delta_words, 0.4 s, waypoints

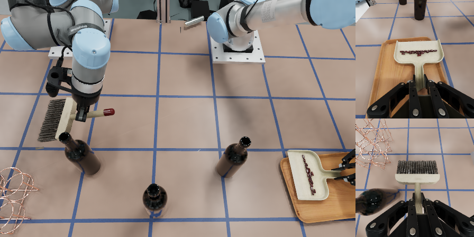R -280 650 376, -37 93 -2, -1 1 100, 20. L 589 769 225, -56 83 0, 0 0 100, 27. Camera 801, 4 87 49, 100 -4 0

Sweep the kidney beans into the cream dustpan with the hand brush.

R left 34 down 11 near 9 tipaway 0 close 20 L down 3 tipaway 0 close 27
